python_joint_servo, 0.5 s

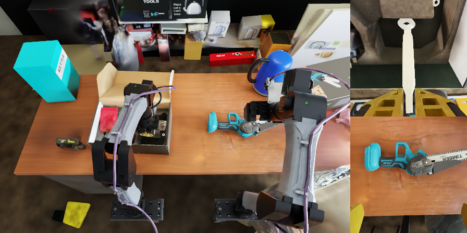R joints -13 78 97 -83 -6 -10, 276 -256 305, 45 1 -89, -2 -100 -2, 93. L joints -9 98 86 -85 0 -7, 272 165 156, -13 1 -99, -5 -100 -1, 7. Camera -83 35 923, 49 2 -87, 0 -100 -2
right.servo_j([-0.233, 1.358, 1.690, -1.451, -0.113, -0.180])
right.gripper.move(0.093)
left.servo_j([-0.165, 1.708, 1.496, -1.488, 0.006, -0.115])
left.gripper.move(0.007)

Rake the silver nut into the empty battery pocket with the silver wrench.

left.servo_j([-0.155, 1.770, 1.618, -1.483, -0.004, -0.104])
left.gripper.move(0.005)
